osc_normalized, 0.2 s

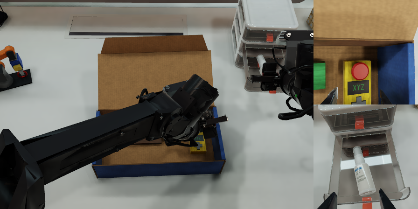R 491 -291 150, 82 -6 -58, -7 -100 1, 45. L 384 -93 60, 42 -29 -86, 2 -94 33, 45. Camera 11 -7 698, 58 0 -82, 0 -100 0

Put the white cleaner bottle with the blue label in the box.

[0.143, 0.001, 0.077, 0.026, 0.336, 0.006, -0.05, -0.026, 0.055, 0.181, 0.010, -0.006, 0.006, -0.06]
